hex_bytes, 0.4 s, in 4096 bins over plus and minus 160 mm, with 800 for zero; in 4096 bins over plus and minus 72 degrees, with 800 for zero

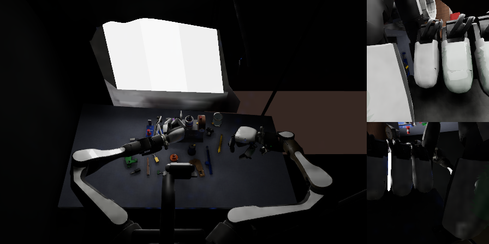R 271 964 481, -50 70 -51, 71 -1 -70, 31, tips 30 101 70, 32 45 75, 19 75 5, 35 73 -7, 50 72 -24. L -36 972 678, 3 64 77, 100 -7 2, 9, tips 39 -94 63, 37 -59 67, 19 -76 8, 34 -74 -5, 46 -74 -24. Camera 1137, 1 82 57, 100 -2 0

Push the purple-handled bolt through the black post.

800800800800800800B458008008008008008008008008008008008008008008007E78097E7800800800FFF800800800800800800800800800800800800800800800
